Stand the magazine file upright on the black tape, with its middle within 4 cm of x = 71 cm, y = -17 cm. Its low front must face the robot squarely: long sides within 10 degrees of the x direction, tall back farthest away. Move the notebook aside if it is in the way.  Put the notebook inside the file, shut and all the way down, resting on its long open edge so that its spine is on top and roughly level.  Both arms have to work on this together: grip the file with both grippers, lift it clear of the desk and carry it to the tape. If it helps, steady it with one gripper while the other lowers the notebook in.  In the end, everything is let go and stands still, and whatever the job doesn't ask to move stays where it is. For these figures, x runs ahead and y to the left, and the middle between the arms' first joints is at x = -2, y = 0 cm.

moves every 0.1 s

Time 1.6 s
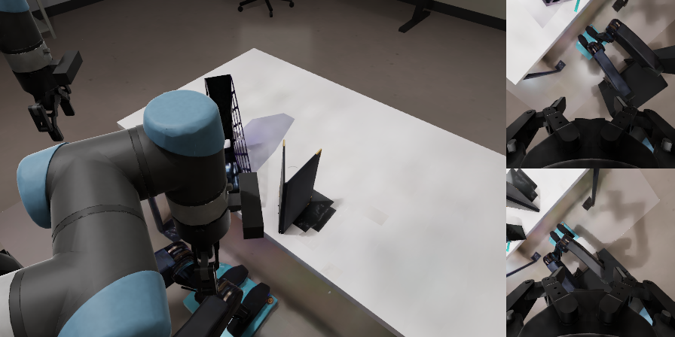C546 R485626315500600499509499400085 L393626402501600500509500400085

R503500503501498500500
R510499513502493499500
R521498527504486498500
R531498542506479497500
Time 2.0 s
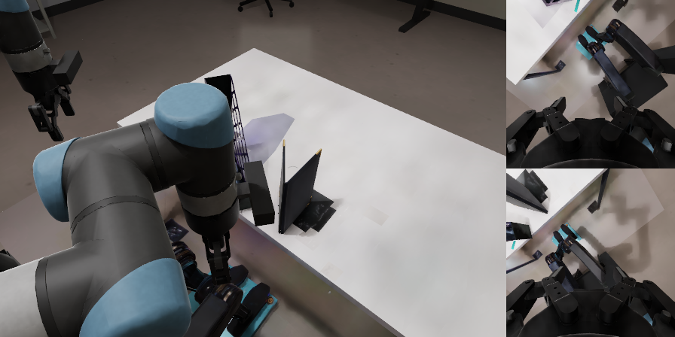C546 R489625321502600502520502402085 L393626402501600500509500400085

R539500556507472497500
R544503568508467496500
R545507579509463494500
R544511586511461493500
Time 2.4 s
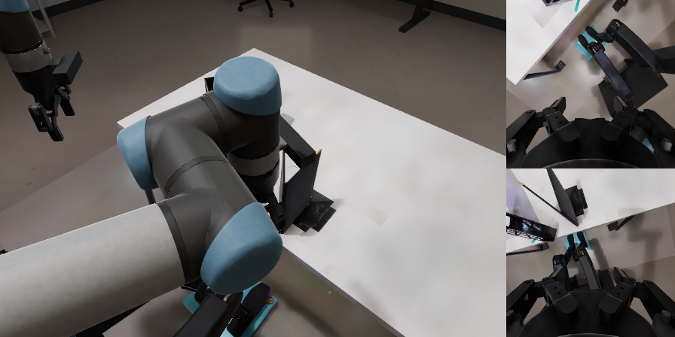C546 R504626342505599513553508416085 L393626402501600500509500400085

R540516592511459492500
R535521593510460491500
R527525592509461490500
R520528586509464490500
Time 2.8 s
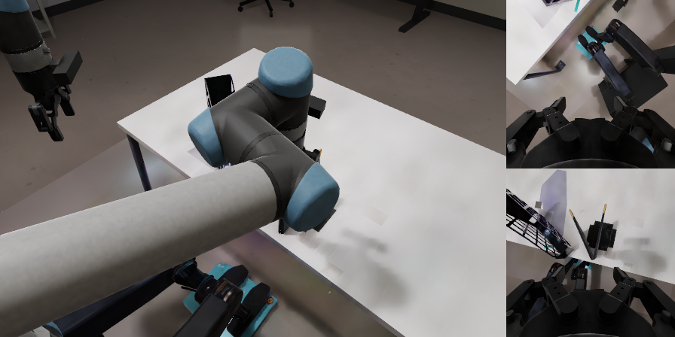C546 R518633380506595530591508459085 L393626402501600500509500400085

R513528577508468491500
R508526564507473492500
R503521548505480494500
R501515530503487497500
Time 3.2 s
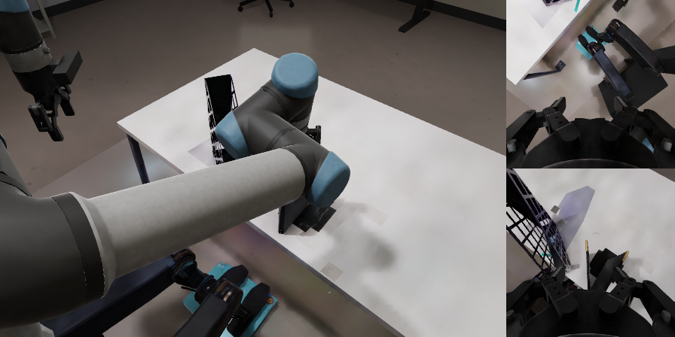C546 R522642402504592540599500490085 L393626402501600500509500400085

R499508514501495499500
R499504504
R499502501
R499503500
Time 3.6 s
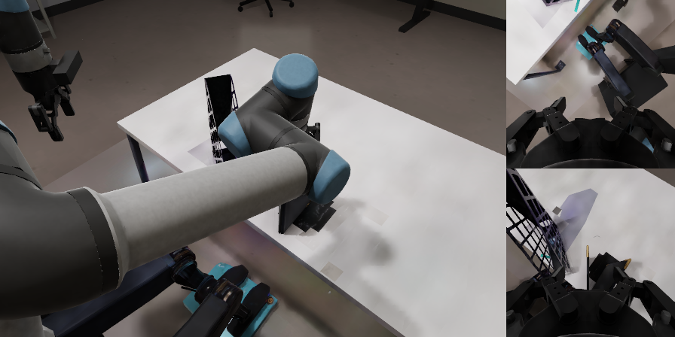C546 R522642404503591540600500492085 L393626402501600500509500400085

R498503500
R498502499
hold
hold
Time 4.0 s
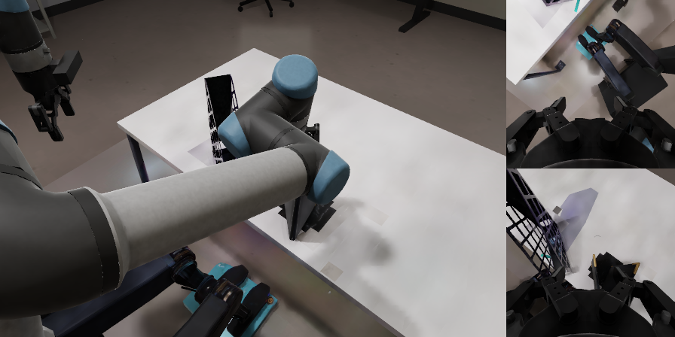C546 R521643404503592540600500493085 L393626402501600500509500400085

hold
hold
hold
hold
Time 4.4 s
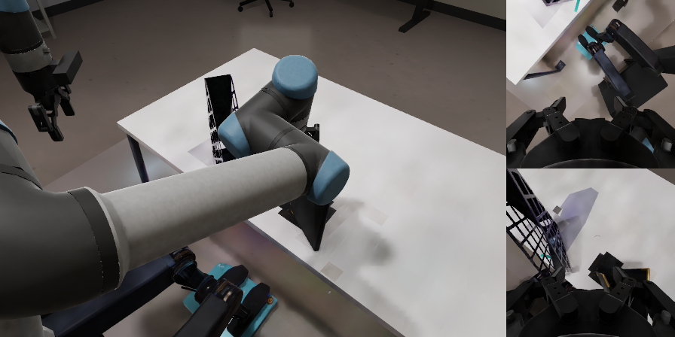C546 R521643404503592540600500493085 L393626402501600500509500400085

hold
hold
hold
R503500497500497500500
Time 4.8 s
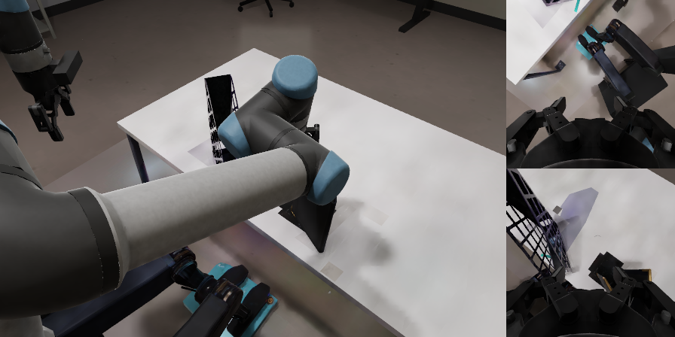C546 R521643404503592540600500493085 L393626402501600500509500400085

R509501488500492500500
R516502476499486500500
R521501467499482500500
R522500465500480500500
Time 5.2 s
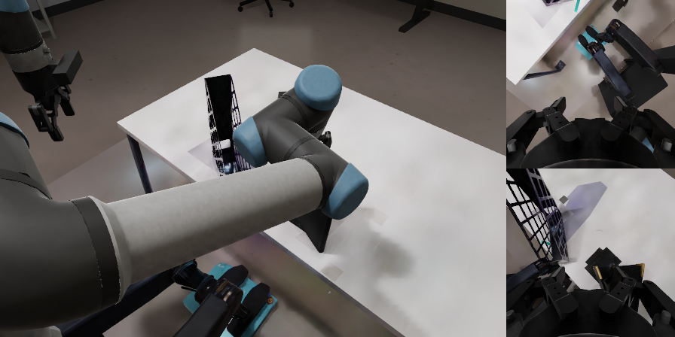C546 R526644395495592539599501511085 L393626402501600500509500400085

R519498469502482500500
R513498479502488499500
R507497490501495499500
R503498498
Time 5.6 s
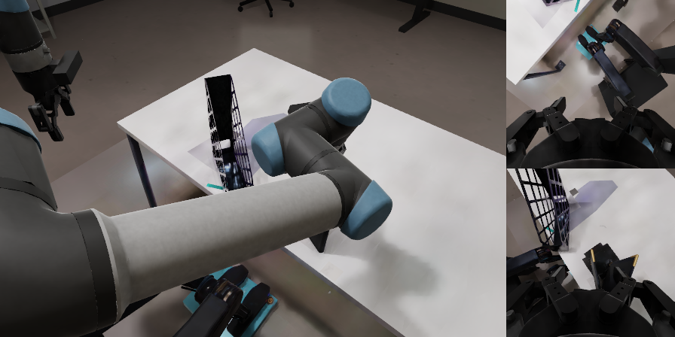C546 R530644388490591539597500524085 L393626402501600500509500400085

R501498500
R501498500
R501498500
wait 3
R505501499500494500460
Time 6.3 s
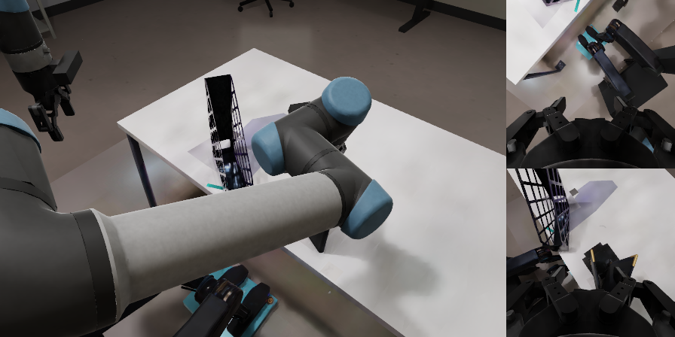C546 R531644388490592539597500525084 L393626402501600500509500400085

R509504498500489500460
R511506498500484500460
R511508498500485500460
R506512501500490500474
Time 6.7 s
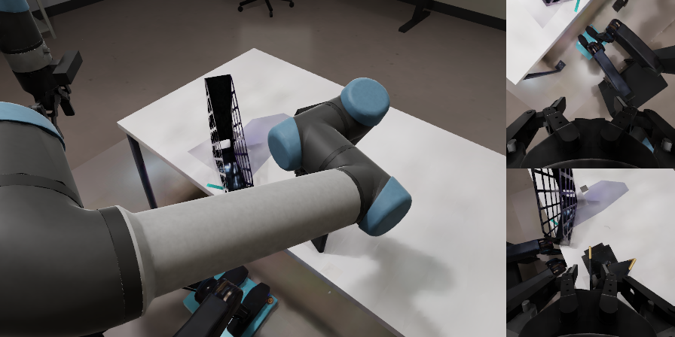C546 R534645387484592537591500541035 L393626402501600500509500400085

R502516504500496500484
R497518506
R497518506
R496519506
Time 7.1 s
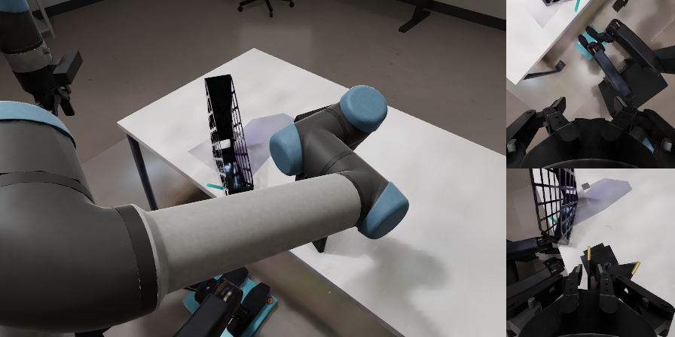C546 R534650389484592537591499542026 L393626402501600500509500400085

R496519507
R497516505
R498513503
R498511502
